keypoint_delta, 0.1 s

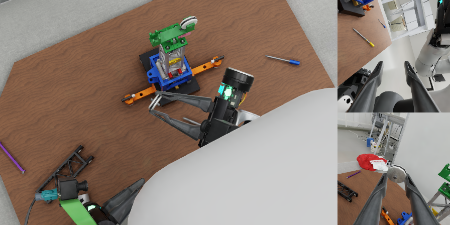R -9 555 108, -95 -5 32, 32 -29 90, 23. L -49 666 -3, 72 13 68, 35 -92 -19, 29. Camera 817, 0 99 17, 100 0 0

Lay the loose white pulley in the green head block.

R497487503512499536499512493 L500500500499504501502496499
